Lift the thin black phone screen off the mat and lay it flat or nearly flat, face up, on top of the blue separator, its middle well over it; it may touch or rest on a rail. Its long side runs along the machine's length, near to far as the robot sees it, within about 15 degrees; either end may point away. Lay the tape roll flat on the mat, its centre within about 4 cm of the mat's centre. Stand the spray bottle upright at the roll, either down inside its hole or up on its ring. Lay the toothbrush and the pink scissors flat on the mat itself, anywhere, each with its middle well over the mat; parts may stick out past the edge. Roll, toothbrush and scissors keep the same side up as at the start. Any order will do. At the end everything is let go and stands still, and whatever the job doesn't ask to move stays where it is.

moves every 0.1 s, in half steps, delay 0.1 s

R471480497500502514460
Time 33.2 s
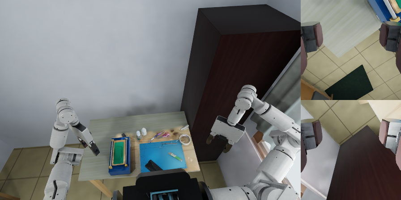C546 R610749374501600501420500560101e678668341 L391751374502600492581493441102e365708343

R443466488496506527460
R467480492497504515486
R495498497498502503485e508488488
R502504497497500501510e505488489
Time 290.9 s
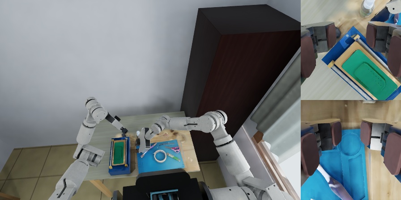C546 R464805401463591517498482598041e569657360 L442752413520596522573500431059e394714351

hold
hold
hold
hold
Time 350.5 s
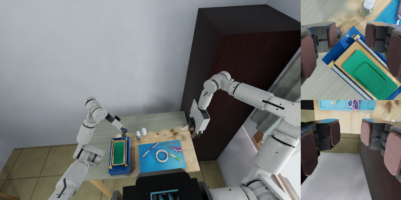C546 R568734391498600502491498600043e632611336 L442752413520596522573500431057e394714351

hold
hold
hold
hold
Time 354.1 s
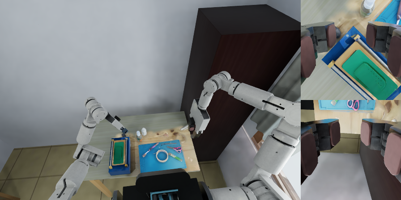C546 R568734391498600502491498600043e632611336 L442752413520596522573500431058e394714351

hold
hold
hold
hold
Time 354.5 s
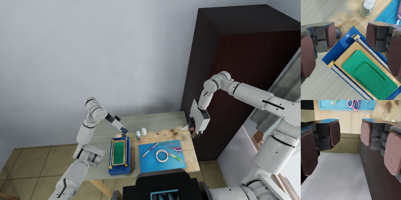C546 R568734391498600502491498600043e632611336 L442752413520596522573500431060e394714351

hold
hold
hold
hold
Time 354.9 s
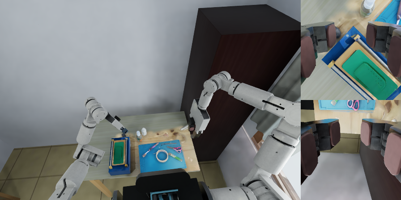C546 R568734391498600502491498600043e632611336 L442752413520596522573500431060e394714351

hold
hold
hold
hold
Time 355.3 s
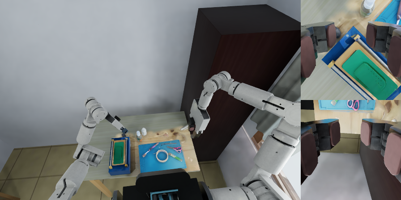C546 R568734391498600502491498600043e632611336 L442752413520596522573500431060e394714351

hold
L530526509500490500500e519518496
L596580526498474499500e563544489
L647616532500468500500e594558482
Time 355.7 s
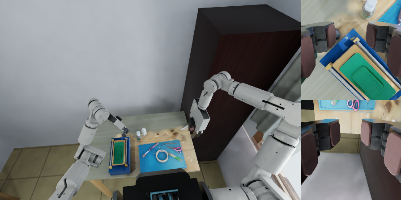C546 R568734391498600502491498600043e632611336 L451759417518595523580500440060e399717350

L626594518502478501500e580544482
L555542501500494500500e536518490
L511508498
hold
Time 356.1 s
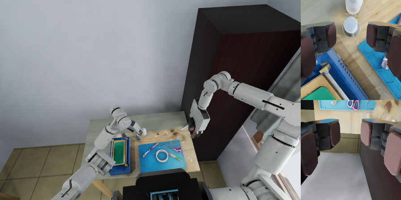C546 R568734391498600502491498600043e632611336 L467772419516596525585500447060e410724348

hold
hold
hold
hold
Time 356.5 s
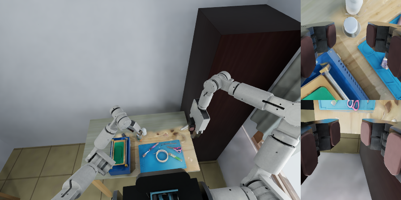C546 R568734391498600502491498600043e632611336 L467772419516596525585500447060e410724348

hold
hold
hold
hold
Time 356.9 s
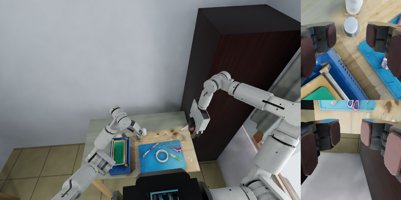C546 R568734391498600502491498600043e632611336 L467772419516596525585500447060e410724348

hold
hold
hold
hold
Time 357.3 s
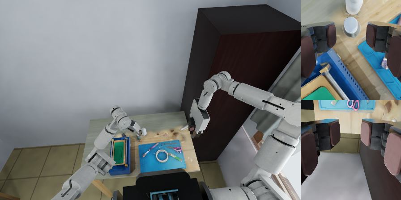C546 R568734391498600502491498600043e632611336 L467772419516596525585500447060e410724348

hold
hold
hold
hold
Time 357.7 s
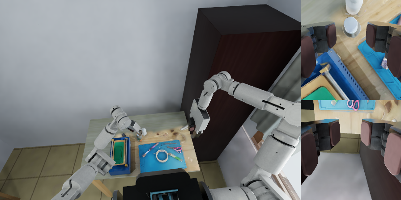C546 R568734391498600502491498600043e632611336 L467772419516596525585500447060e410724348

hold
hold
hold
hold
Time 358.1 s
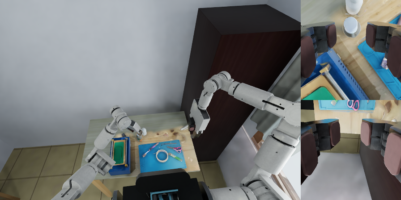C546 R568734391498600502491498600043e632611336 L467772419516596525585500447060e410724348

hold
hold
hold
L506528509e499512494
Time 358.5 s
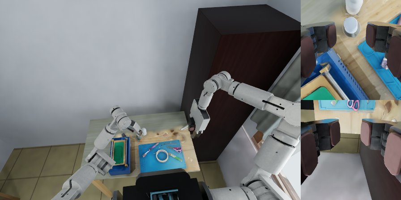C546 R568734391498600502491498600043e632611336 L467772419516596525585500447060e410724347

L515582525e497532483
L513594523e496536481
L503552507e498520489
L499514497
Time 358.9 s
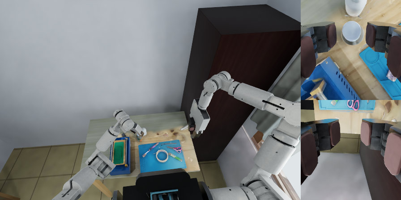C546 R568734391498600502491498600043e632611336 L469785423516596525585499448060e409729345

hold
hold
hold
hold
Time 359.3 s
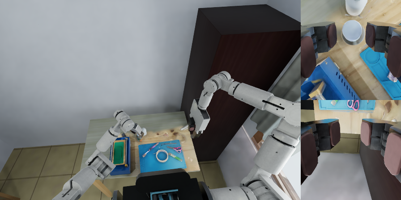C546 R568734391498600502491498600043e632611336 L469786423516596525585499448059e409729345

hold
L500500500500500500470
L500500500500500500473
hold
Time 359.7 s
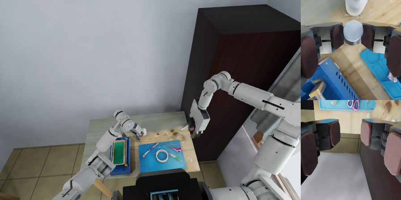C546 R568734391498600502491498600043e632611336 L469786423516596525585499448031e409729345

hold
L500500500500500500505
hold
hold
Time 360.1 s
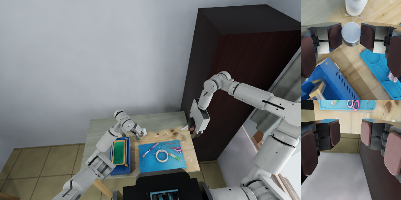C546 R568734391498600502491498600043e632611336 L469785423516596525585499448029e409729345

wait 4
L500482500
L500462500
L501442503
L501428503e487442530
L501456503e481460521
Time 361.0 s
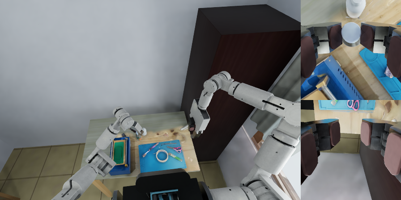C546 R568734391498600502491498600043e632611336 L469777422516596525585499448029e410725347

L497486505
hold
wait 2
L532500481500504500500e514500500
L615502431500518500500e544498499
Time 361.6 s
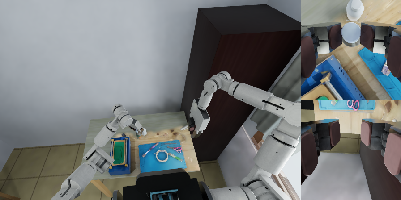C546 R568734391498600502491498600043e632611336 L470773423516595525585500447029e410720349

L694502368500532500500e577496497
L712502327502538501500e593494491
L680500325500536500500e586492488
L611500375500524500500e557494491
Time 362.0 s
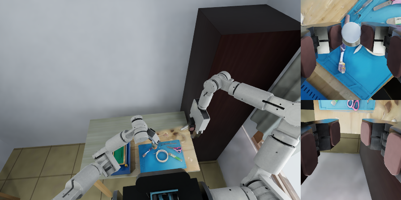C546 R568734391498600502491498600043e632611336 L507773394521595521572500430029e423719348

L545500448500510500500e525498495
L507502490
L500500500
hold
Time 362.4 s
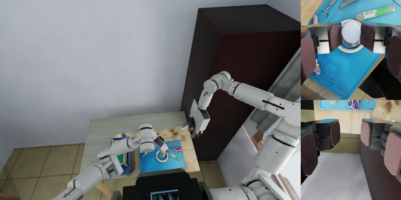C546 R568734391498600502491498600043e632611336 L518773382523595519566499425029e429719347

hold
L499522502e493512496
L498562499e482536488
L498572496e481540485
L498538496e491520492
L498510496
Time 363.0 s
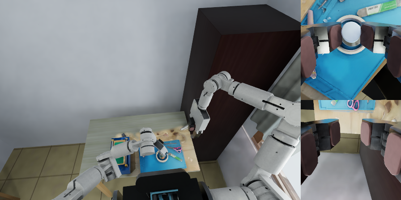C546 R568734391498600502491498600043e632611336 L517784382523596519566499425029e427724345

hold
hold
hold
L502498501502500501527
L502500501500500500527
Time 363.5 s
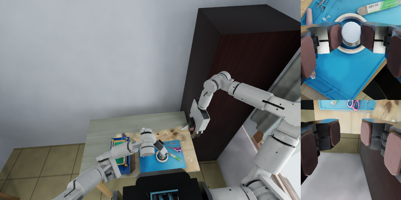C546 R568734391498600502491498600043e632611336 L517784382522596519566499425038e426725345

L500500500500500500507
hold
hold
hold
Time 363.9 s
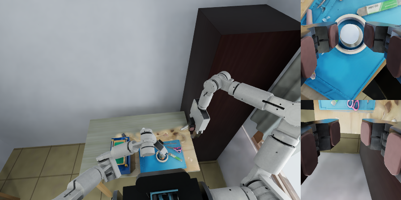C546 R568734391498600502491498600043e632611336 L517784382523596519566499425052e426725345

hold
hold
hold
hold
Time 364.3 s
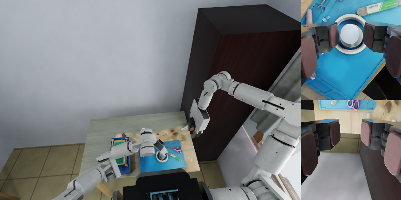C546 R568734391498600502491498600043e632611336 L517784382523596519566499425052e426725345

hold
hold
hold
hold
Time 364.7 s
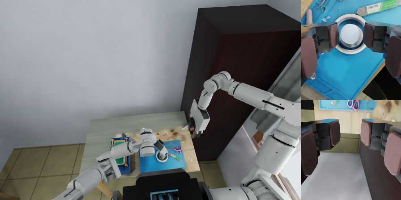C546 R568734391498600502491498600043e632611336 L517784382523596519566499425051e426725345

hold
hold
hold
hold
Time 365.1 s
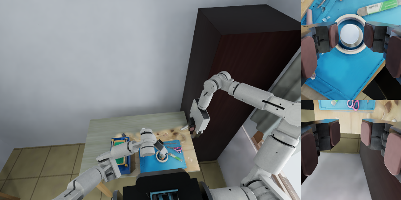C546 R568734391498600502491498600043e632611336 L517784382523596519566499425051e426725345

hold
hold
hold
hold
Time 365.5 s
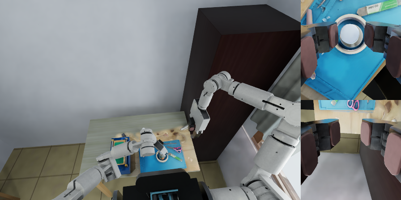C546 R568734391498600502491498600043e632611336 L517784382523596519566499425052e426725345

hold
hold
hold
hold
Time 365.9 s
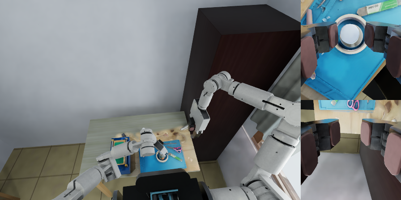C546 R568734391498600502491498600043e632611336 L517784382523596519566499425052e426725345

hold
hold
hold
hold
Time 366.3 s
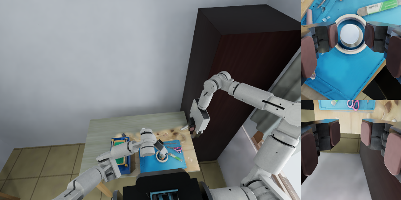C546 R568734391498600502491498600043e632611336 L517784382523596519566499425053e426725345

hold
hold
hold
hold
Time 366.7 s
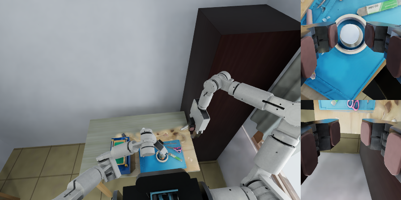C546 R568734391498600502491498600043e632611336 L517784382523596519566499425054e426725345

hold
hold
hold
hold
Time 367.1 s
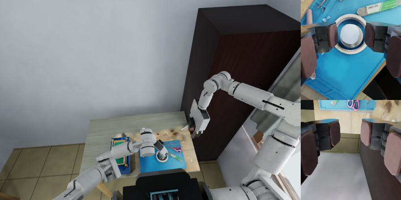C546 R568734391498600502491498600043e632611336 L517784382523596519566499425054e426725345

hold
hold
hold
hold
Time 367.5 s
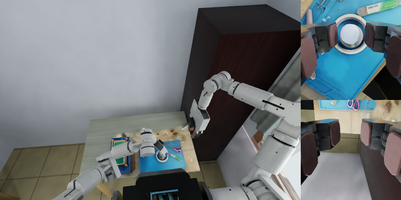C546 R568734391498600502491498600043e632611336 L517784382523596519566499425054e427725345

L500486500
L500470500
L502452501
L502440501
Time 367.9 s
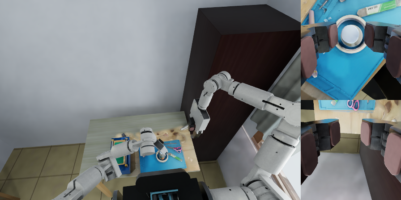C546 R568734391498600502491498600043e632611336 L517780382522596519566500425054e428723346

L487432501
L473432501499500502500
L444436501497500505500e475446526
L421440502494500505500e458444530
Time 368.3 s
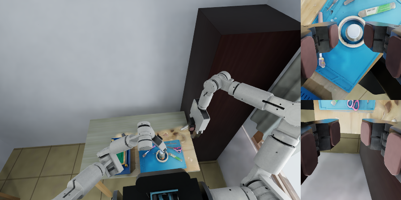C546 R568734391498600502491498600043e632611336 L513767381521596518566500425053e429715349

L408440508494500508500
L410442504493500510500
L413444504493498510500
L413442504492498509500e462440517
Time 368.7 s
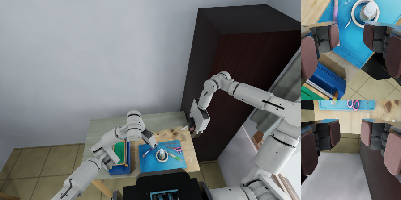C546 R568734391498600502491498600043e632611336 L494754381515598513566500425053e422704354

L414442502492500509500e457438517
L412442505493500510500
L413442504493500510500
L414442502494500508500
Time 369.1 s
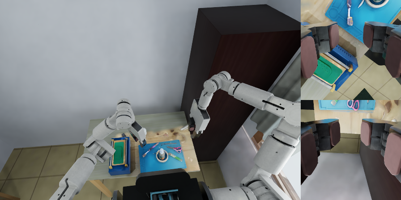C546 R568734391498600502491498600043e632611336 L475743381508600506566500425052e414693357

L421448502496500507500
L433454503495498504500
L462474503
L489492502
